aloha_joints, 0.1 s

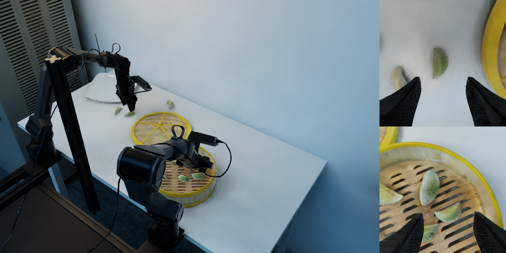R joints 12 63 -22 -3 20 2, 237 -239 100, 53 12 -84, 22 -98 0, 57. L joints -7 115 -81 -3 56 10, 395 237 62, 6 -1 -100, -27 -96 -1, 53. Camera -473 -721 978, 63 45 -63, 58 -81 0
[-0.122, 2.014, -1.415, -0.061, 0.981, 0.171, 0.54, 0.216, 1.099, -0.378, -0.045, 0.344, 0.037, 0.57]

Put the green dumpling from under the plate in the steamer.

[-0.122, 2.014, -1.415, -0.061, 0.981, 0.171, 0.54, 0.219, 1.081, -0.370, -0.061, 0.338, 0.040, 0.57]
